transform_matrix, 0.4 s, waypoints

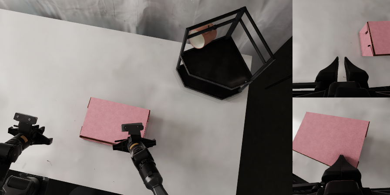R 267 -73 122, 38 29 -88, 34 -93 -17, 0. L 223 282 164, 51 -3 -86, -6 -100 0, 19. Camera 122 -165 1272, 27 6 -96, 21 -98 0
right matrix: 0.863 0.336 0.378 0.267 0.232 -0.927 0.294 -0.073 0.449 -0.166 -0.878 0.122; gripper: 0.000
left matrix: 0.859 -0.061 0.509 0.223 -0.052 -0.998 -0.031 0.282 0.510 0.000 -0.860 0.164; gripper: 0.019

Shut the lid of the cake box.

right matrix: 0.873 0.332 0.358 0.265 0.239 -0.930 0.280 -0.074 0.425 -0.159 -0.891 0.114
left gripper: 0.020
